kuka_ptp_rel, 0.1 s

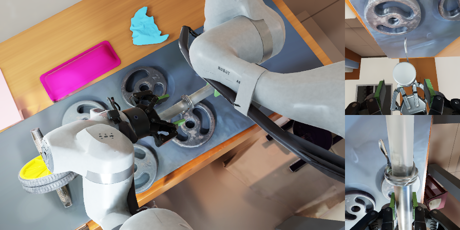R joints 38 30 -30 -98 25 109 90, 584 -137 165, -24 12 -96, -97 1 24, 28. L joints 134 -29 -143 -111 -83 111 -51, 584 -4 187, -1 -80 -60, 100 -1 0, 70. Camera 390 119 1005, 22 -14 -97, -53 -85 0

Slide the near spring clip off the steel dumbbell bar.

R: PTP_REL {A1 0.03, A2 -0.02, A3 0.01, A4 -0.06, A5 0.00, A6 0.04, A7 0.01}
R: GRIP(0.0)
L: PTP_REL {A1 -0.03, A2 -0.09, A3 0.02, A4 0.02, A5 -0.08, A6 -0.02, A7 0.05}
L: GRIP(70.2)
